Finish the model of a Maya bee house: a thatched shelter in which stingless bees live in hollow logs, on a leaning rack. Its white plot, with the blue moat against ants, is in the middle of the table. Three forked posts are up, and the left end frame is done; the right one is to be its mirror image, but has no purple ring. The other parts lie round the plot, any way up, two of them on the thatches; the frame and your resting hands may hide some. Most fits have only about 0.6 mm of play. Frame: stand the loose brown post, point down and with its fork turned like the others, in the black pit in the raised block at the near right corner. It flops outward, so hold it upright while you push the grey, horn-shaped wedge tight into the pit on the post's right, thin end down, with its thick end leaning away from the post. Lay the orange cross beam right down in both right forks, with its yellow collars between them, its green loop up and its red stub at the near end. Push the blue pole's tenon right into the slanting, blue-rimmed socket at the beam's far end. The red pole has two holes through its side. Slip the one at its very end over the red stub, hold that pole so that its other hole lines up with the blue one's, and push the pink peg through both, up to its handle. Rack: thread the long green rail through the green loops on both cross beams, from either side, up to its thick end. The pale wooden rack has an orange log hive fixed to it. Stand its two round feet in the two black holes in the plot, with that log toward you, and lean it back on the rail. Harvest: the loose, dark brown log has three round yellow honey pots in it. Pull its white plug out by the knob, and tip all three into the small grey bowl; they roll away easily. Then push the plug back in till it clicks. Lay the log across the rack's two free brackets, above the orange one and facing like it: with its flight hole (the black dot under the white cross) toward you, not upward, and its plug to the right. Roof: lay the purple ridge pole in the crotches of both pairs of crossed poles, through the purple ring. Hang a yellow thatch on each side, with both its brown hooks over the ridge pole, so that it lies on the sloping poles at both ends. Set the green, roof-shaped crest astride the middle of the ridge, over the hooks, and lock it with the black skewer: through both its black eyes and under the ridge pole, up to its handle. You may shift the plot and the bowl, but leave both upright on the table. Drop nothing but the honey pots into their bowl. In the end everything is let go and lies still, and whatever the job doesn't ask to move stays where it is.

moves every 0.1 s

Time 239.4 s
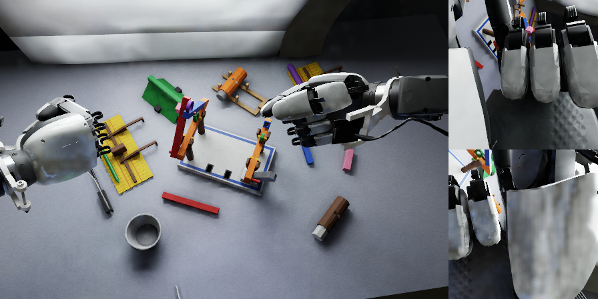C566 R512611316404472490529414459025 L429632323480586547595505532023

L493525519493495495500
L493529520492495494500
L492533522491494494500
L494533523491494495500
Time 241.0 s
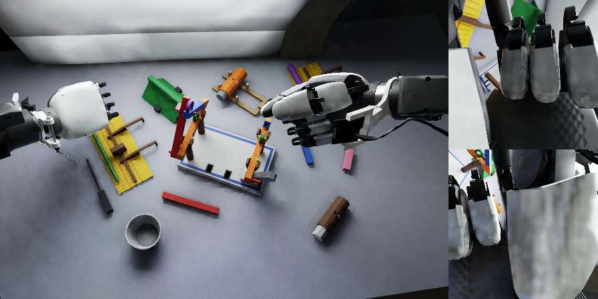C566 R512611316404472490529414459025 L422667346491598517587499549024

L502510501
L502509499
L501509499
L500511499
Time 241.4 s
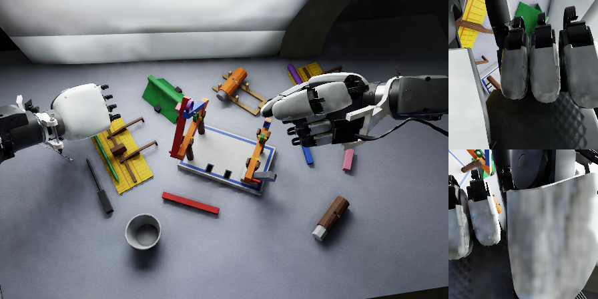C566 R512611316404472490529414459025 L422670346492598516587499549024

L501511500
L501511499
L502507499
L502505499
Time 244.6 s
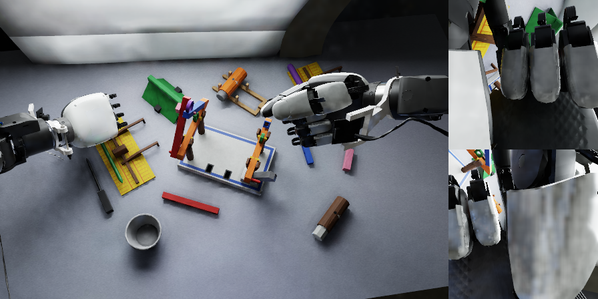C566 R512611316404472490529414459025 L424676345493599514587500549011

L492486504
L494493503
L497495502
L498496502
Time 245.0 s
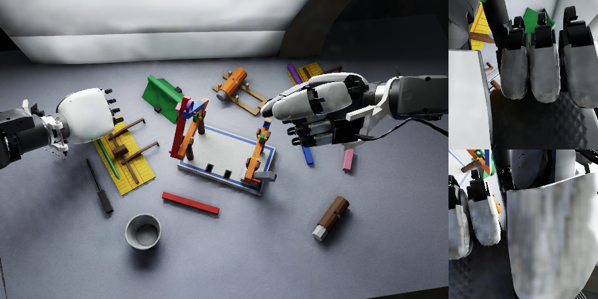C566 R512611316404472490529414459026 L422674346492599515587500549011

L497496502
L497497502
L498498501
L498498501
hold
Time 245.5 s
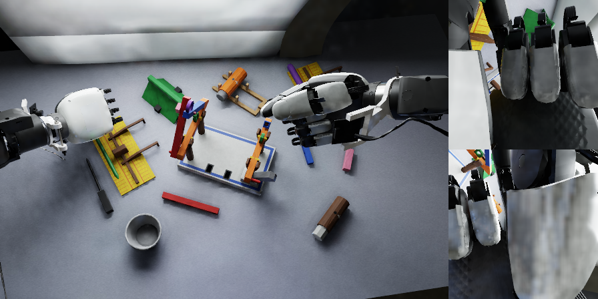C566 R512611316404472490529414459026 L422674346492599515587500550011

hold
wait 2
R497506492505497495500 L509491495502504501493
R494511484509494490500 L518482489504509502493
R493513480510493489500 L524477483504512503493
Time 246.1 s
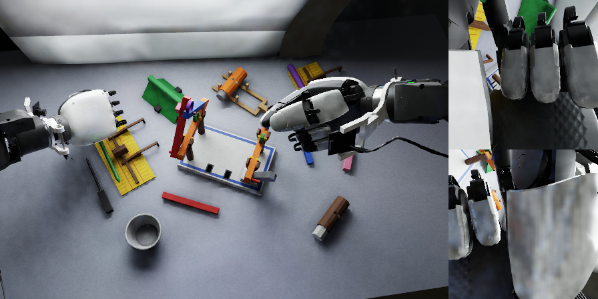C566 R512616313403483484523414454026 L426670344491598519590500543011

R492512479509493490500 L524476481504513504493
R494511483507495492500 L519479483504511504493
R495512483508494492500 L518480483505511504493
R495513481509494490500 L520481481506512505493
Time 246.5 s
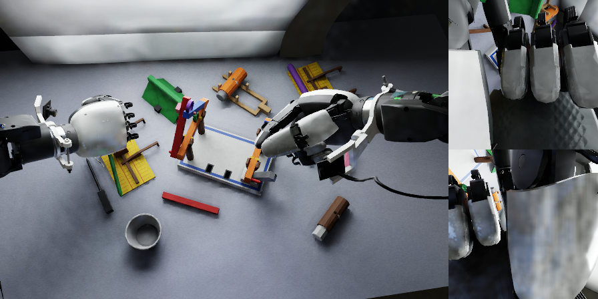C566 R510622307403498475516417446026 L435662338489596527596503528011

R496511483507495491500 L519483482504511504493
R495511481507494491500 L521484481504511505493
R495515480508493490500 L524483480506513506493
R495512482507494492500 L520486483505511504493
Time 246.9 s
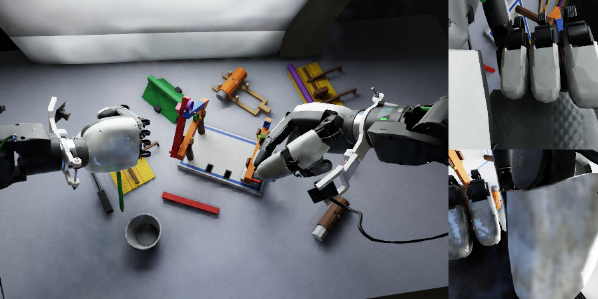C566 R509627301406514469509422438026 L444656331488593535599508512011

R494511482507494492500 L521487481504511504493
R494513482508493491500 L523487480505513505493
R494510484506494493500 L519488483504511504493
R495508486504495494500 L521489482504512504493
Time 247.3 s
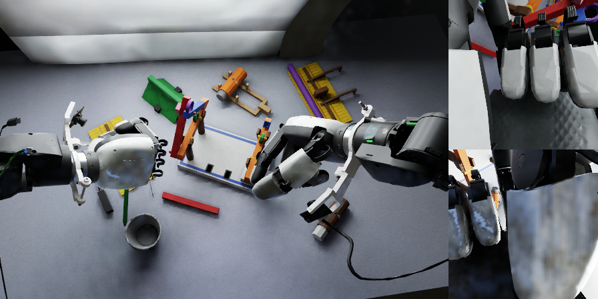C566 R508631296410527465505428431026 L452651324489590542599514497011

R497509487504496494500 L525487479506514505493
R497507490503497496500 L521489483505511504493
R498504493 L522490481504512504493
R499501497 L524489479505514505493
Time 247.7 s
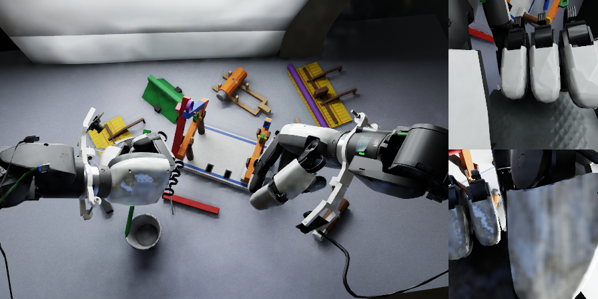C566 R507633293413532463504430429026 L461647318490587549596521482011

L520490482505512504493
L523490480505513505493
L524489478506514506493
L519491484506511504493
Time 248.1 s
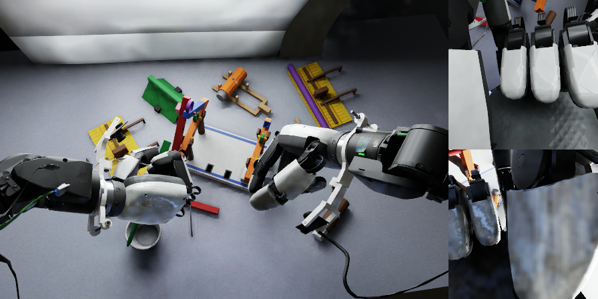C566 R507633293413532463505430429026 L470643310494582556590528468011

L519492482505512505493
L522491479506515507493
L527488478509517509493
L529490476508518509493
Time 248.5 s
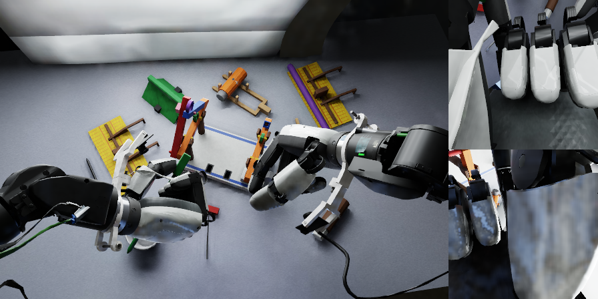C566 R507633293413532463505430429026 L478640303496577563580540456011

L527491478509518510493
L525492479509517510493
L526493479509517510493
L525495481508516509493
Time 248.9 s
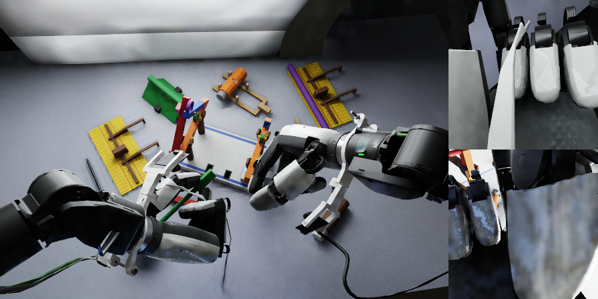C566 R507633293413532463505430429026 L487637296500570572563555446011

L519497487506512506493
L515498489504509504493
L513499490503508503493
L513500490502508502493
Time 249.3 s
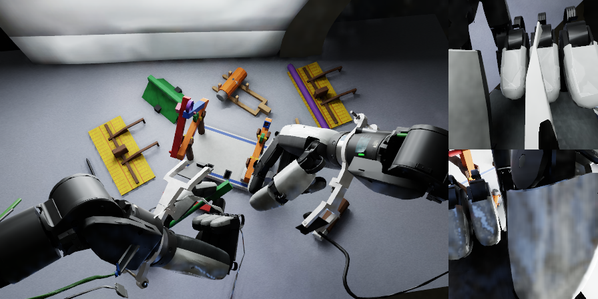C566 R507633293413532463505430429026 L492636292505566575553562442011

L512500491501507502493
L509499493501505502493
L508499494501504501493
L507500494501504501493
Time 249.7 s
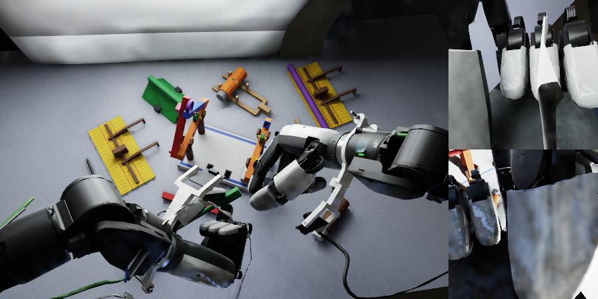C566 R507633293413532463505430429026 L495636290508566575548563439011

L507501493501505501493
L508501493501505501493
L506500495500503500493
L504500497
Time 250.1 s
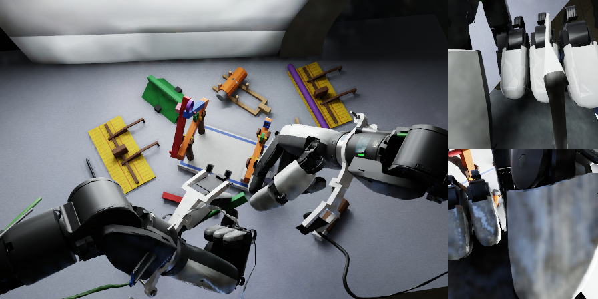C566 R507633293413532463505430429026 L497637289511565575545564438011

L502500498
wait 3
R494501500499500499500
R489501501498500499500
R487502499
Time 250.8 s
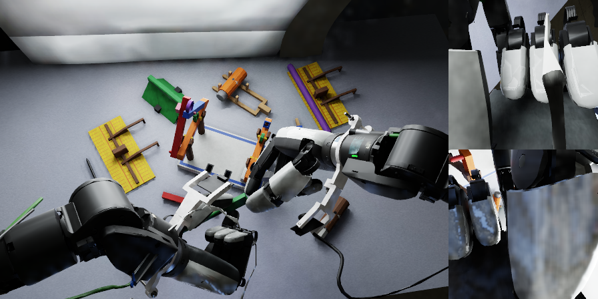C566 R505634292413532463503429430026 L497637288511565575545564438011

R487502499498499500500
R490503498
R494502499
R496502498499499499500
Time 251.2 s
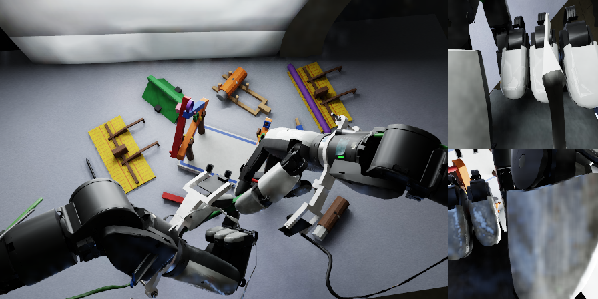C566 R501635291413532461504428431026 L497637288511565575545564437011

R496503497
R495504496
R495504496
R497503496
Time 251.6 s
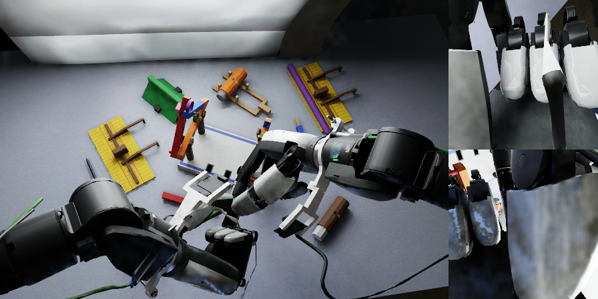C566 R500635291413532462503427431026 L497637288511565575545564437011

R498502498
R499501499499499500472
R500500500499500500472
R499500500500500500486
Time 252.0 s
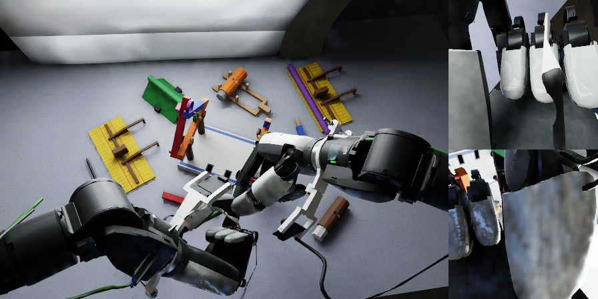C566 R500636290414532461504427432012 L497637288511565575545564437011

R500500500500500500493
R500500500500500500493
R500500500500500500493
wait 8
L499500501500500501518
L500500501500500500518
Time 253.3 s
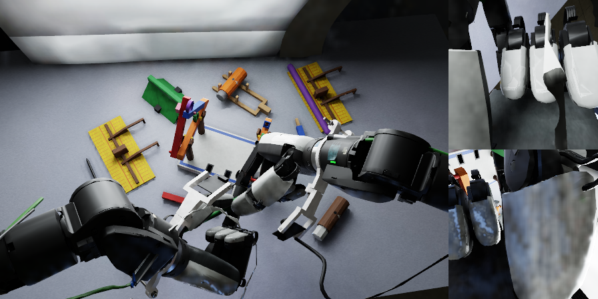C566 R500636290414532461504427432012 L497637288511565575545564437013

L500500500500500500514
L500500500501500500508
L500500500501500500506
L500500500500500500505
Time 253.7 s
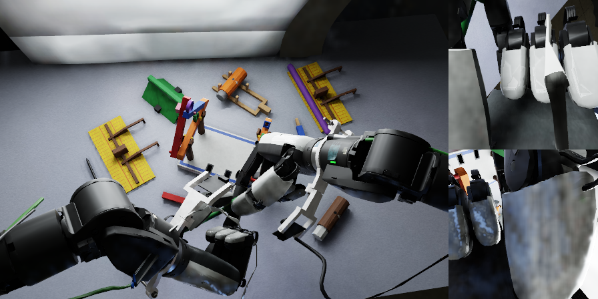C566 R500636290414532461504427432012 L497636288511565575544564438018

L500500500500500500505
L499500500500500500505
R512495507498503501493 L498495495
R525490515495507502493 L496490490
R523492516496508501493 L497492491
R529495518496510502493 L496492492
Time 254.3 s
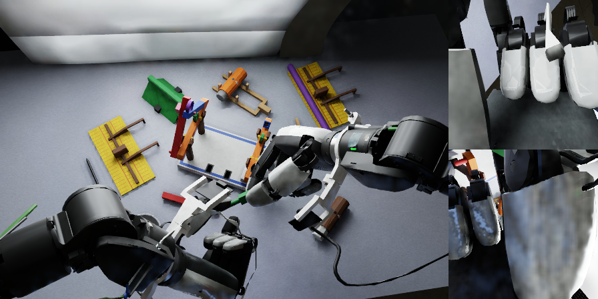C566 R506634293411529464501423436012 L497634285512565575544564437019

R534496515493511504493 L496490491500499500500
R532497514493511505493 L497489492
R537502517492513504493 L492483495500498499500
R539503516490515505493 L488476499499497499500
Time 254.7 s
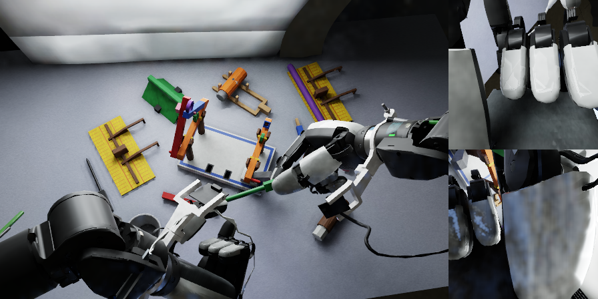C566 R516632297405518473500416445012 L495628283511565575546564438019

R530503512493511503493 L489482500
R528506510494510502493 L485482504499496498500
R527506509493511504493 L479478507498493497500
R525507508493511504493 L477476509498492496500
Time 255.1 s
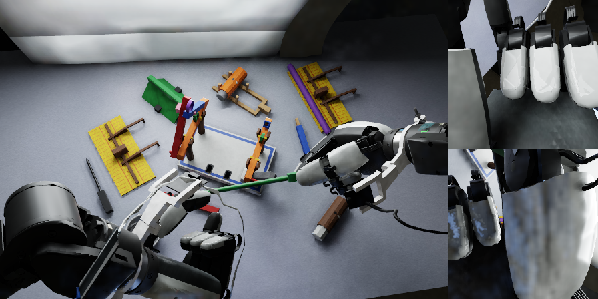C566 R526634301402511484498411454012 L489620284508566575552562440019

R530511508491512503493 L477481517495493495500
R533512508489513504493 L476485523492493494500
R527511507492510502493 L482489521493494495500
R530513507491511501493 L488492525490497493500
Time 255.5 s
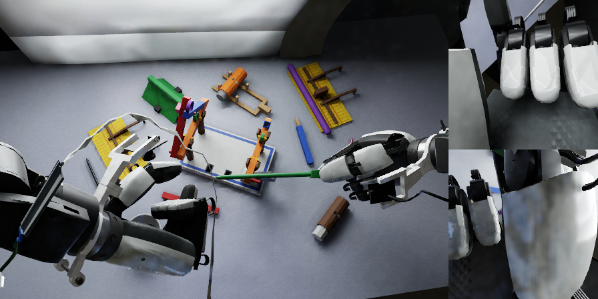C566 R535637303400504497497406466012 L481614292508572569561552440019

R533514507488513503493 L493495530486500491500
R535517508486515503493 L499491538485500489500
R535521507486514501493 L505490537486501488500
R525516504490509501493 L507491525491501491500
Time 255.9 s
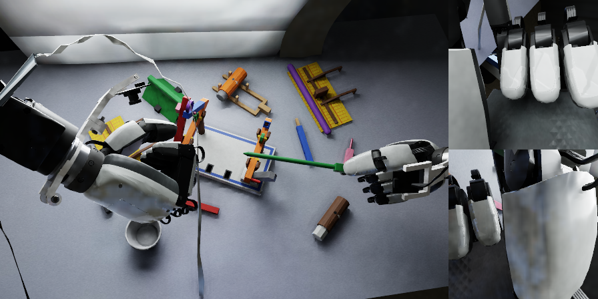C566 R547642306401500515497402482012 L480610305519580557567531433019

R521518504492508501493 L509492525492500492500
R521521506491509502493 L511491529492500490500
R520522506490509502493 L511491533492499490500
R518523505492507500493 L513494533493498491540
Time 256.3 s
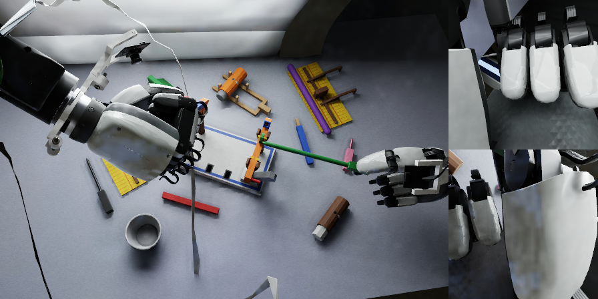C566 R554648309403499526499400493012 L483607316529582549571516431023

R513522504493506501493 L516496533493497491540
R511522505494506501493 L517497534493496492540
R503516504496504501493 L519502534494496493540
R494509503 L521506533495495494540
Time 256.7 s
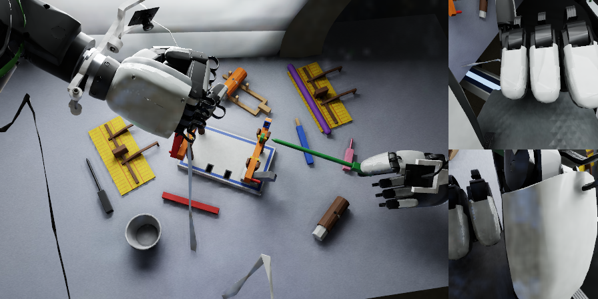C566 R557654311405500533500400500012 L488607329536582544576502435066

R489503504 L522509533495495495532
R491500503 L515505521497497496522
R495499501 L516510518497497497513
L518517519496496498509
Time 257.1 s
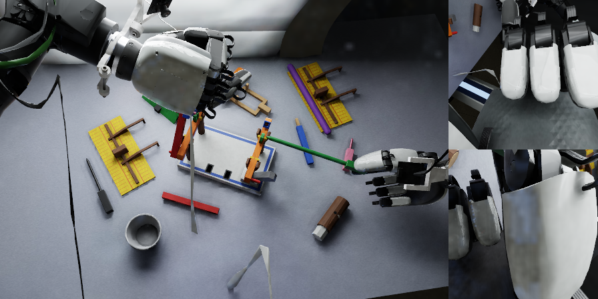C566 R555655312406500533500400500012 L493611339537583542579495440088

L519523525496494499506
L521525522497494499505
L521526518497495499505
L518525513497496500500
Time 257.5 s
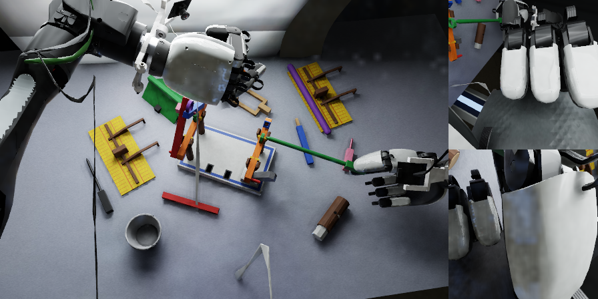C566 R555655312406500533500400500012 L499620347535584541584492447089

L514519510498497500500
L511515507
L509514505499498500500
L507513504
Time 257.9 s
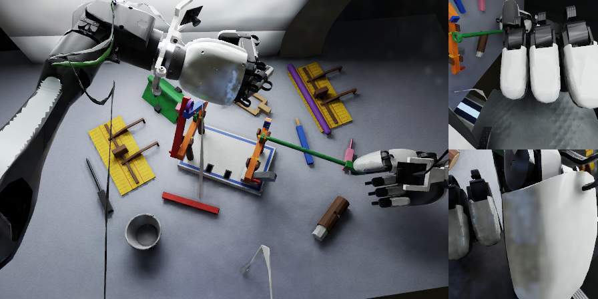C566 R555655312406500533500400500012 L503627350533585541586491449090

L506510503499498500500
L505508503
L504508502
L503508502
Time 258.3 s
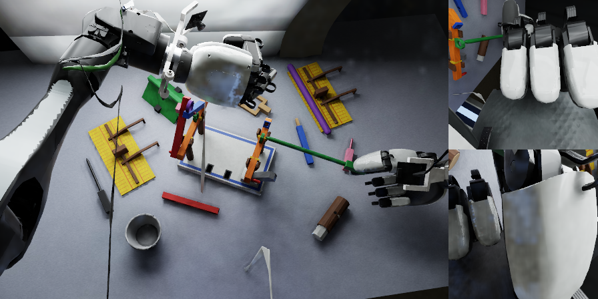C566 R555655312406500533500400500012 L504630351533585541587491451090

L503507502499499500500
L504507502
L503504501
L502502501
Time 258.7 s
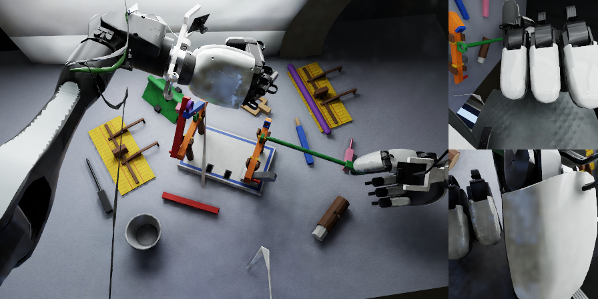C566 R555655312406500533500400500012 L505632351532586541587490451090

hold
hold
hold
hold
R501499500500500499493
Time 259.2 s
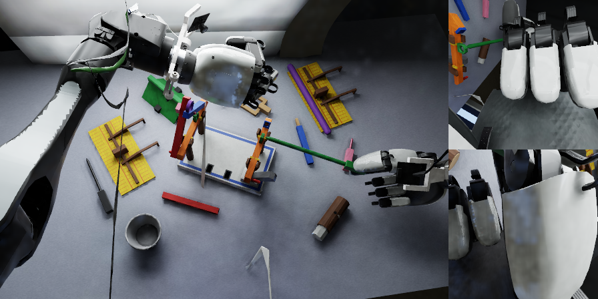C566 R555655311406500533500400500012 L505632352532585541587490452090

R501498500500499498493
R497498501
R495498503
R493500503
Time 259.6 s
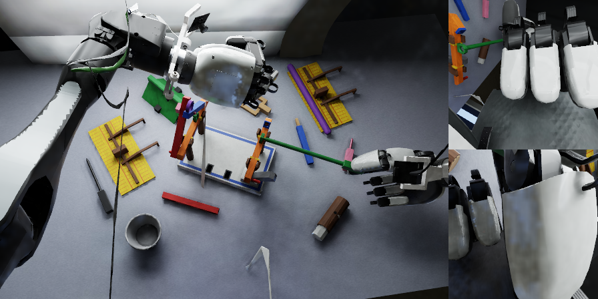C566 R554655312405501532499400500012 L505632352532585541587490452090

R495500501
R495500502
R493500502
R493500502
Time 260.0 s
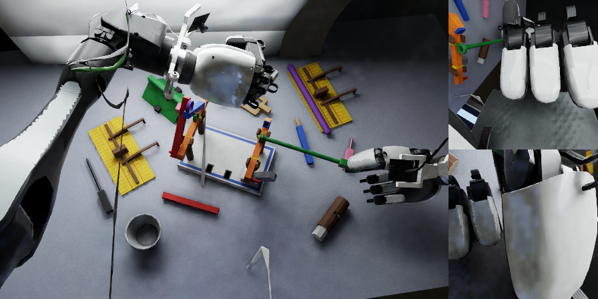C566 R552654313405501532498400500012 L505632352532585541587490452090

R495500501
R498500501
hold
hold
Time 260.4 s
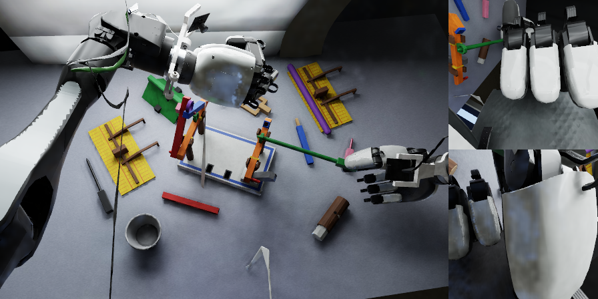C566 R551654313405501532499400500012 L505632352532585541587490452090

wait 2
R489500504
R478500508
R470499511
R468499510
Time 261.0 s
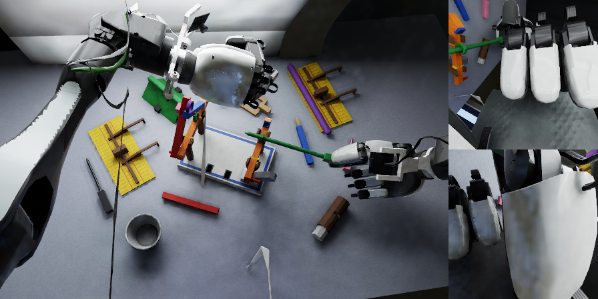C566 R544655316406503533497400501012 L505632352532585541587490452090

R468498510
R467498509
R478498505
R480498505
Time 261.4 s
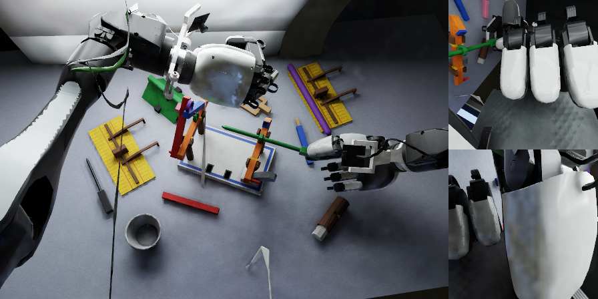C566 R534655319405502533498400500012 L505632352532585541587490452090

R482500507
R482499507
R487499504
R489499503
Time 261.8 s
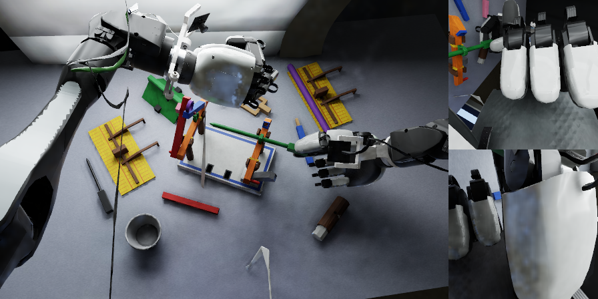C566 R529655321405501532499400500012 L505632352532585541587490452090

R491500503
R492500504
R491500503
R492500503
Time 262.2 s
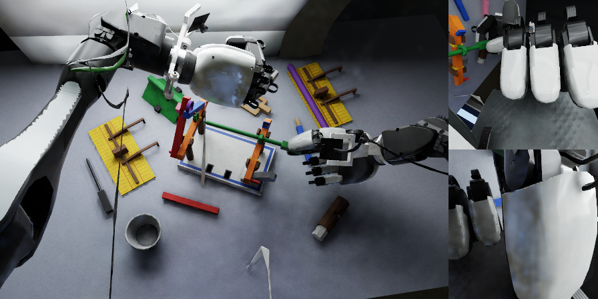C566 R526655322405501532499400500012 L505632352532585541587490452090

R492500503
R492500503
R495499502
R497499501
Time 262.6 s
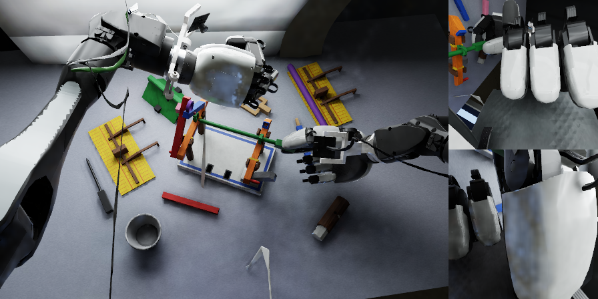C566 R524655322405501532499400500012 L505632352532585541587490452090

hold
hold
hold
R500499500500503499493
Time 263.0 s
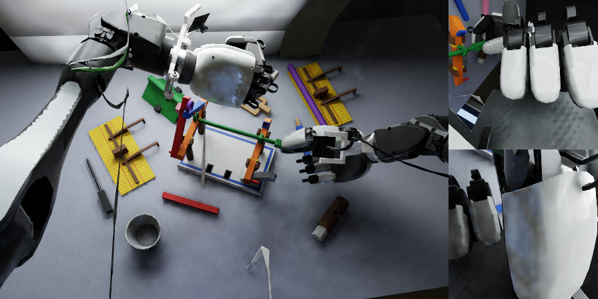C566 R524655323406502533498400500012 L505632352532585541587490452090

R499498499500506499493
R498498497500503500493
R499498497
hold
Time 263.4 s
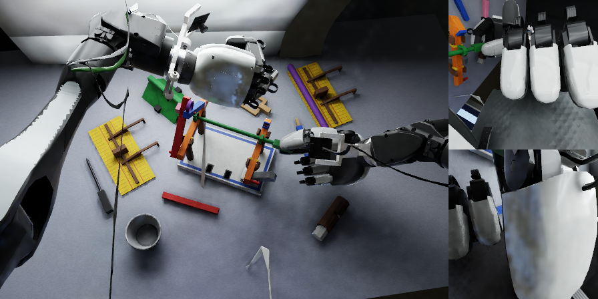C566 R523655322407502536498400501012 L505632352532585541587490452090

hold
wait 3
R499501500499500500493
R495501501
R492501503
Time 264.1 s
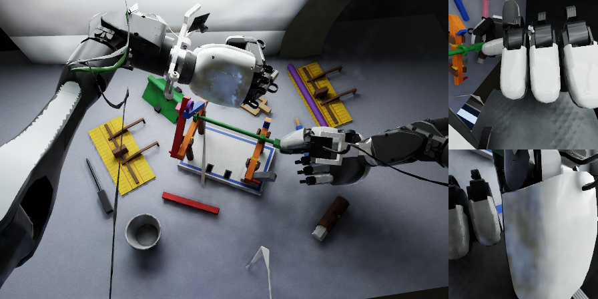C566 R523654322407503537498400502012 L505632352532585541587490452090

R490500503
R490500503
R492500502
R492500503
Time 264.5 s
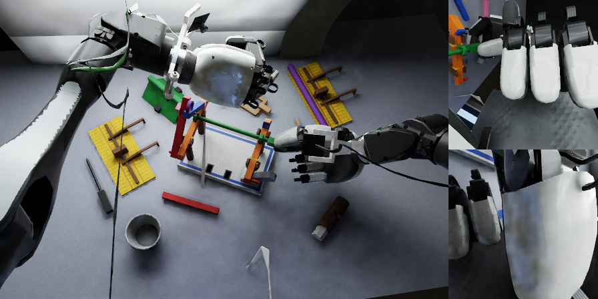C566 R520655323407503536497400502012 L505632352532585541587490452090

R491500503
R491500503
R494500501
R497500500
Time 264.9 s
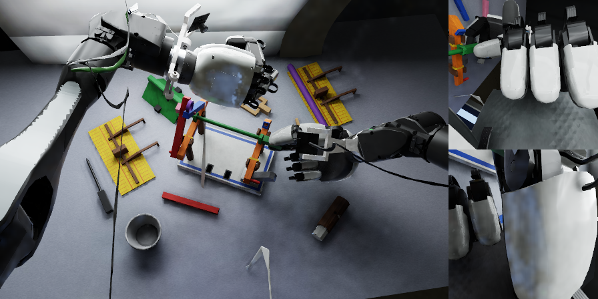C566 R518655324407503536498400502012 L505632352532585541587490452090

hold
hold
R499500501500500500518 L489496502501497501500
R499500500500500500518 L477492505502495501500
R506500497500500500513 L465491507502493502500
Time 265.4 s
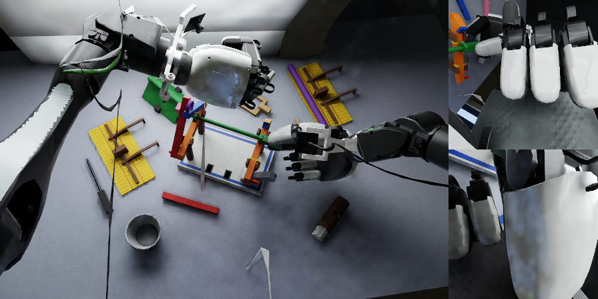C566 R517654324407502536498400501016 L501631352531585542588491454090

R513501494500500500507 L458490511502491502500
R516502494500501499506 L463492509502492501500
R519502495500501498505 L465492508502493501500
R519500495500499497500 L463492507502493502500
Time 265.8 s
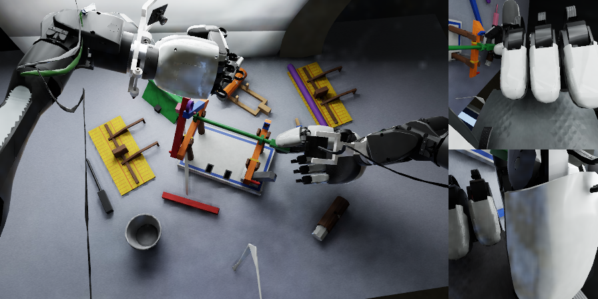C566 R522654322407502535498400500018 L488628355524585547593494463090

R517500496 L467492507502493501500
R519496502502500495500 L465492507502492501500
R521493505505499491500 L463492508502492502500
R519493506506498492500 L467492506502493501500
